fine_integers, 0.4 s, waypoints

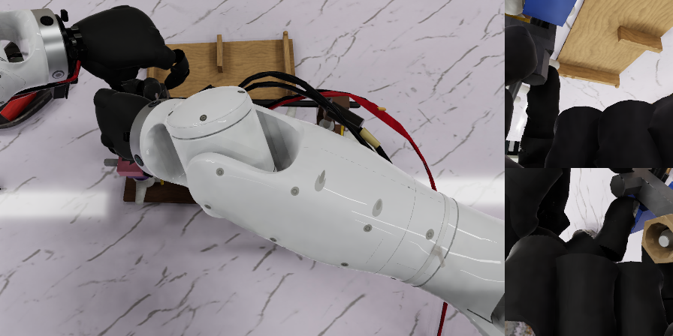R 434 133 133, 42 -18 -89, -37 -93 2, 30, tips -18 -121 209, -9 -158 202, -24 -125 103, -9 -127 94, 10 -120 89. L 481 130 128, -36 -38 -85, 76 -65 -4, 9, tips 6 151 190, 4 160 183, -15 136 94, 0 135 82, 16 127 79. Camera 151 -2 700, 35 2 -93, 0 -100 -2
43445,13333,13294,29036,-5453,7046,3015,-1844,-12123,20872,-921,-15777,20199,-2419,-12490,10320,-862,-12688,9401,978,-12006,8927,48078,12978,12784,25827,12018,-7509,941,585,15057,18959,406,15993,18333,-1482,13573,9395,28,13547,8241,1593,12650,7939

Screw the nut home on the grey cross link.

43408,13637,13522,29166,-5358,7085,3500,-1844,-12123,20872,-921,-15777,20199,-2423,-12493,10318,-864,-12691,9399,974,-12009,8922,48081,12986,12760,25822,12034,-7504,0,579,15056,18960,416,15970,18317,-1487,13577,9392,25,13551,8239,1590,12652,7936
